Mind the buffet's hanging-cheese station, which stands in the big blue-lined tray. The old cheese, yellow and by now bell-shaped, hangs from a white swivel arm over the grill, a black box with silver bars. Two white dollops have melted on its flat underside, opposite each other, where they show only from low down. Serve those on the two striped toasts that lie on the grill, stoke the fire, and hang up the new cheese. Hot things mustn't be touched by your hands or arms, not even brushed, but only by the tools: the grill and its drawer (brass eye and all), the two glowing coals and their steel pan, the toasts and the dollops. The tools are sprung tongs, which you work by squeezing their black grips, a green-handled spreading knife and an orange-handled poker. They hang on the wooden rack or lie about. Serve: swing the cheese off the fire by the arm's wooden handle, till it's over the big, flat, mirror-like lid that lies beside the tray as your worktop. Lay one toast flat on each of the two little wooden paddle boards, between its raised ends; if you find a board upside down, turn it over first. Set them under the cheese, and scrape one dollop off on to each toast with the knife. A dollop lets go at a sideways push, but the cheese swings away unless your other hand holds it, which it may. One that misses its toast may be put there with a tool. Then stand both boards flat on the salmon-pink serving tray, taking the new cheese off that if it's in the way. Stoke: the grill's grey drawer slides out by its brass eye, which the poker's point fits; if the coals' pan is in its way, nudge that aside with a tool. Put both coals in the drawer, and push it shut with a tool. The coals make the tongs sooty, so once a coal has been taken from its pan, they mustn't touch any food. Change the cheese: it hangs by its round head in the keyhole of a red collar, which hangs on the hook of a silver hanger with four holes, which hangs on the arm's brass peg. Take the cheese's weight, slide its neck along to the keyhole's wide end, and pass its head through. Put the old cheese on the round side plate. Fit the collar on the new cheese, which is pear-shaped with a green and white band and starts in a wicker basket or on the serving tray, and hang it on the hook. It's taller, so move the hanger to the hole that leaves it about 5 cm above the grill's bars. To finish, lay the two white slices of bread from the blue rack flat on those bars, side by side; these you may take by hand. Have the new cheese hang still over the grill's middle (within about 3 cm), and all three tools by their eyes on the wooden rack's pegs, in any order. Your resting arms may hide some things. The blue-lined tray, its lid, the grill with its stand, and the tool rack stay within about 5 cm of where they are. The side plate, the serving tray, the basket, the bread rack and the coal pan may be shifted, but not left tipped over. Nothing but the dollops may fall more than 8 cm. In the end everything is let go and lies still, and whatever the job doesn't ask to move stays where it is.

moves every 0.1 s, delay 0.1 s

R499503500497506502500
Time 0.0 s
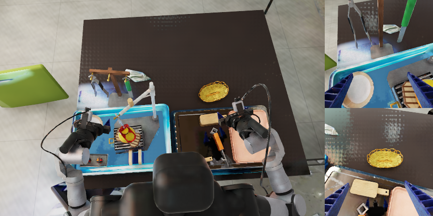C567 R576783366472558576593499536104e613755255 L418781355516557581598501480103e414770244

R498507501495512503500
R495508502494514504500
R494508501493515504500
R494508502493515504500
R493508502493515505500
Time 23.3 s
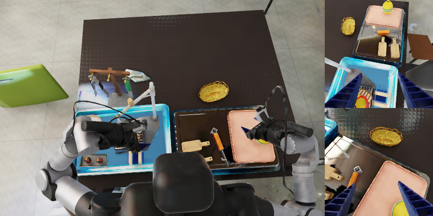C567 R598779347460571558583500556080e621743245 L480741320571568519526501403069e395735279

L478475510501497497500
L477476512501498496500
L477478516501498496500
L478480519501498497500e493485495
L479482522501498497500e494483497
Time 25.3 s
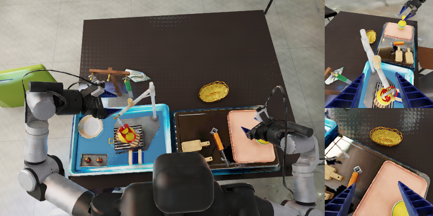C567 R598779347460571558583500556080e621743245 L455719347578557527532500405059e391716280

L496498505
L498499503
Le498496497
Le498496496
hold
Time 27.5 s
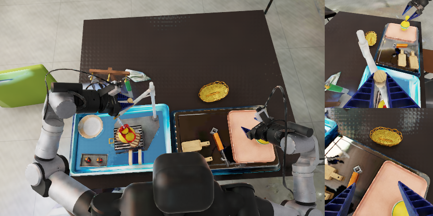C567 R598779347460571558583500556080e621743245 L467729353579555527533500405021e394722283

L500501500500500500494
L501501499500499500494
L502501498500499501504
L504501496500498501500
L505500495
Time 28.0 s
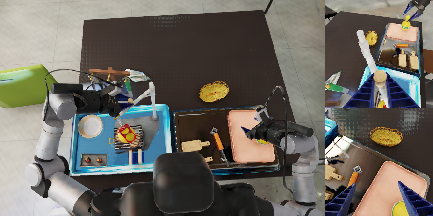C567 R598779347460571558583500556080e621743245 L467729352578556529535500406021e393722282

L508500493500498500500
L510501491500497500500
L513501489500496500500
L514501489500496500500
L516501489500496500500
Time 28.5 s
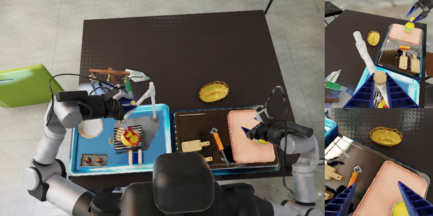C567 R598779347460571558583500556080e621743245 L472729349575556535542500409021e391722279

L516501490500495500500
L517500490500496500500
L518501491500496500500
L518501492500495500504
L519501492500496500500
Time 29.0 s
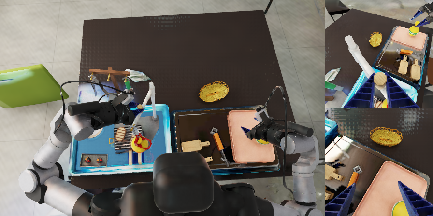C567 R598779347460571558583500556080e621743245 L479729346571555543552500415020e390720278

L520501494500496500500
L520500495500496500500
L520500496500496500500
L520500497500495500500
L520500498500496500500
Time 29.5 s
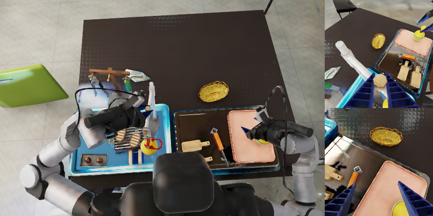C567 R598779347460571558583500556080e621743245 L488730345566556551561500421021e393718282

L520500499500496500500e514501519
L520500500500495500500e516502521
L519500501500495500500
L519500503500496500500
L519500504500496500500
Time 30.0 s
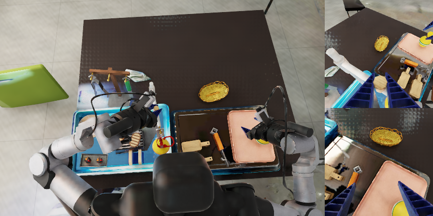C567 R598779347460571558583500556080e621743245 L496730347560556557569500428022e400717291

L518500505500495500500
L517500506500495500500
L516500507500495500500
L516500508500495500500
L515500510500495501500
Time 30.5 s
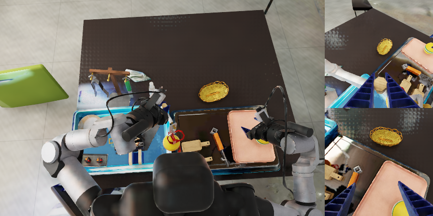C567 R598779347460571558583500556080e621743245 L504730351554555564577500436021e410716300

L514500511500495500500
L513500512500495500500
L512500513499494500500
L510500514499494500500
L509500514500494500500
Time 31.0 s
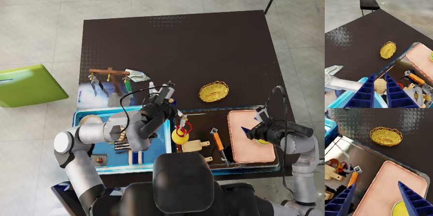C567 R598779347460571558583500556080e621743245 L511730357547556568583500444020e419715306

L508500515500494500500
L506500514500495500500
L503500510500497500500
L501500508500497501500
L501499509500496501500
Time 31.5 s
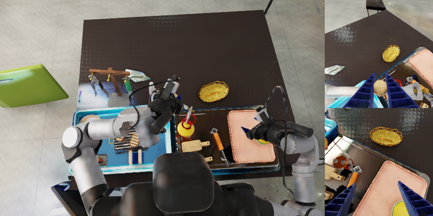C567 R598779347460571558583500556080e621743245 L514730363542556571586500449021e426714309

L501499509500496500500
L500499506e504503501
L499499506
L499499507501498500500
L499499507
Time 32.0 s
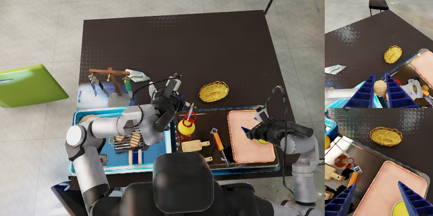C567 R598779347460571558583500556080e621743245 L515730365540556573588500452021e429714310

L499500507500497500500
L499500507
L499499505
L498499503
L498499502
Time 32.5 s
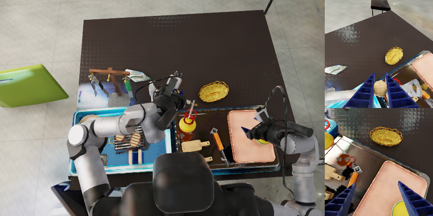C567 R598779347460571558583500556080e621743245 L515730367538556573589500454021e430714310

L498499502
L498499502
L498499502
L498499502
L498499502
